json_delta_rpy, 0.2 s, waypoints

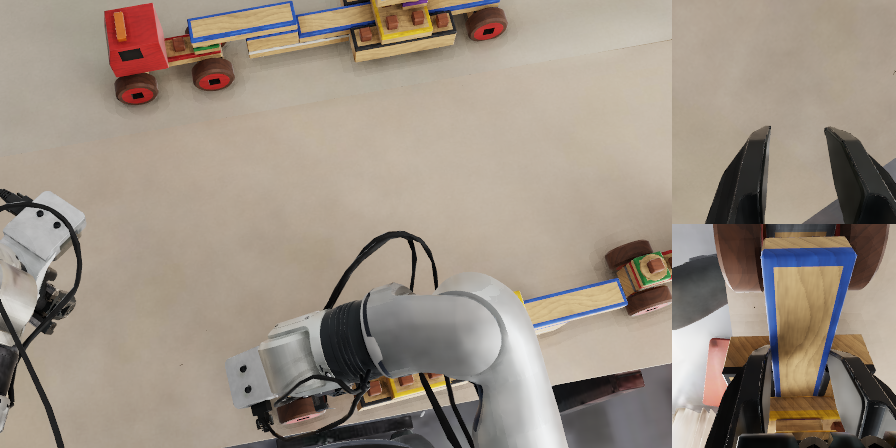R 197 2 69, 4 -21 -98, 99 17 0, 31. L 288 282 123, 13 -11 -99, -65 -76 0, 30. Camera 70 17 929, 31 -3 -95, -10 -100 0

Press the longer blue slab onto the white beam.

{"right": {"position": {"x": -0.2, "y": 1.2, "z": -1.7}, "rotation": {"roll": -0.3, "pitch": 0.0, "yaw": 0.0}, "grip": 0.00}, "left": {"position": {"x": 0.1, "y": 0.1, "z": -0.1}, "grip": 0.36}}
